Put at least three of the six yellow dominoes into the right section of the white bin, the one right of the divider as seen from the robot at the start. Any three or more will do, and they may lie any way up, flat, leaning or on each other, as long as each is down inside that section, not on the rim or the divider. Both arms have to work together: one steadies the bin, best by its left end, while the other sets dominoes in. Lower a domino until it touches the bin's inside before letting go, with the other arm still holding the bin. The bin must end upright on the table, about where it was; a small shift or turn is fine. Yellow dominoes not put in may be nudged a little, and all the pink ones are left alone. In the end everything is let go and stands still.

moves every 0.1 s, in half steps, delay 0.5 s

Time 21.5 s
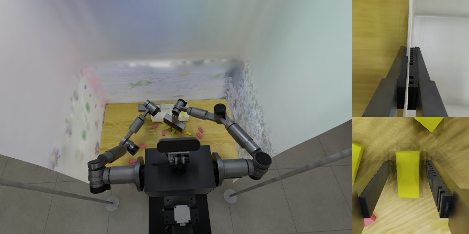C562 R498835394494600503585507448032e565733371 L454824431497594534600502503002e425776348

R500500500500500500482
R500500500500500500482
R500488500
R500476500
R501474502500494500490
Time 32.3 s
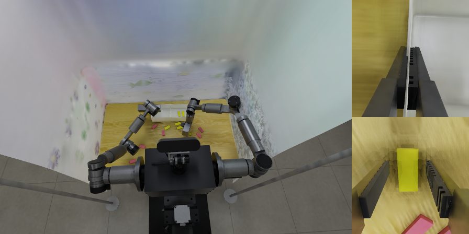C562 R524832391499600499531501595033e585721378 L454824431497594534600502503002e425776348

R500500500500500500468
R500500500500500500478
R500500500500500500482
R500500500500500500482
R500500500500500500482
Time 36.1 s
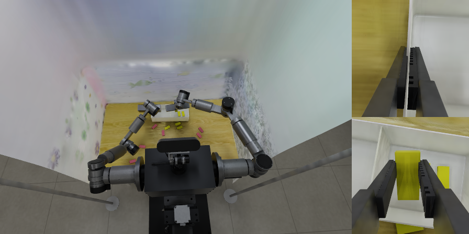C562 R501809432492587548598499518019e572720375 L454824431497594534600502503002e425776348

R499512503
R499524506
R497528507
R497528507
R499528506
R499528506
R497528507
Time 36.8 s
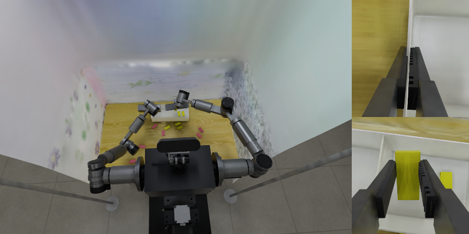C562 R501810434491587549599500517019e571722374 L454824431497594534600502503002e425776348

R499520506
R499522503
R499526503
R498530501
R499526503
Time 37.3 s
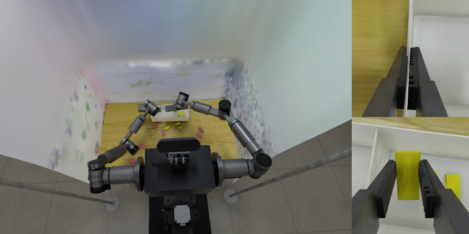C562 R500818436491587549599500517019e569727373 L454824431497594534600502503002e425776348

R498524501
R498526501
R500528500
R500526500
R499520498
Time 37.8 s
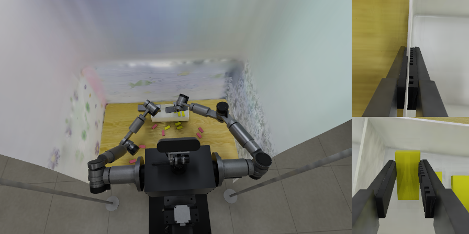C562 R500824437491587549599500517019e567731372 L454824431497594534600502503002e425776348

R499516498
R500512500
R500510500
R500510500
R500508500
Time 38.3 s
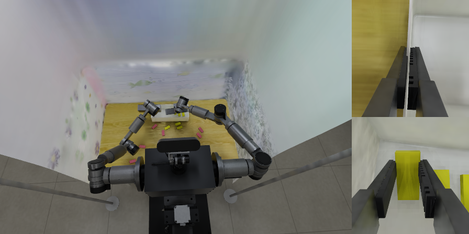C562 R500831437491587549599500517019e565735370 L454824431497594534600502503002e425776348

R501504497500500500514
R501502497500500500509
R501502497500500500505
hold
hold
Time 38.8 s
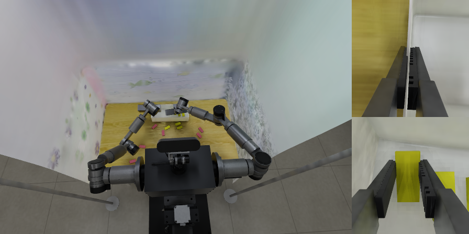C562 R500832438491586550598500517019e564737370 L454824431497594534600502503002e425776348

hold
hold
R500488500 L500500500500500500521
R500478500 L500500500500500500521
R501474502 L501492497500500500525
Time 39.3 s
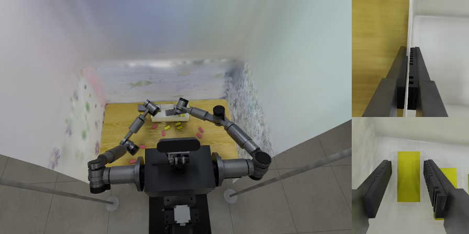C562 R500833437491586549598500517028e565736370 L454824431497594534600502503002e425776348

R501474502 L499486496500500500513
R500474500 L501484494500500500513
R500474500 L501482494500500500509
R500472500 L500480493500500500512
R502472499 L500480493500500500508
R503474498 L503482493500500500512
R503474498 L503482493500500500509
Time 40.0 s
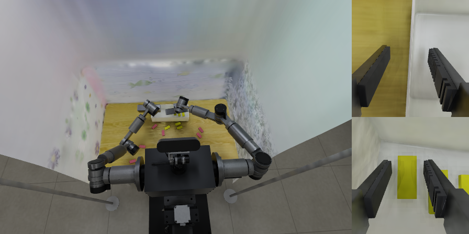C562 R500827437491587549598500518028e566733371 L454822430496594534600503504037e425776348

R504474495500500500507 L500480493500500500511
R505474494500500500507 L500480493500500500507
R508476494500502500515 L501480494502500499509
R509476492500502500512 L503480493502500499506
R509478489500500500540 L502480492500500500524
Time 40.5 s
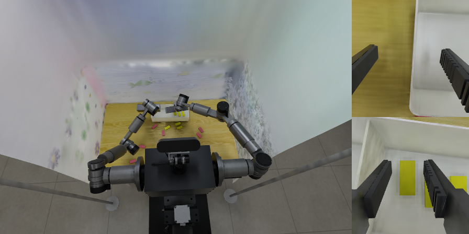C562 R500820436491587549598500518028e569729373 L454817428496594533600503504057e426776348

R514478488500500500540 L500478493500500500522
R514476488500500500536 L501478494500500500513
R514476488500500500522 L503478493
R512478489500500500509 L503478493
R512478489 L502478492
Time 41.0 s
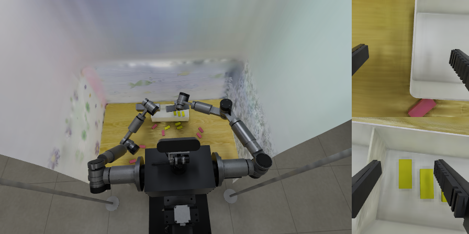C562 R502814434491587549599500517057e572724375 L454812426496594534600503504079e426775349

R513476486 L502480492
R510482490 L501486494
R504492499 L502494499
R501500502
hold
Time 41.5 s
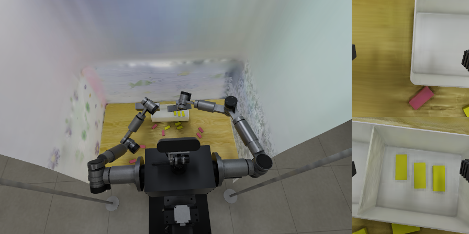C562 R505808431491587549599500517092e576719376 L454806424496594534600503504091e427773350

hold
hold
hold
hold
hold
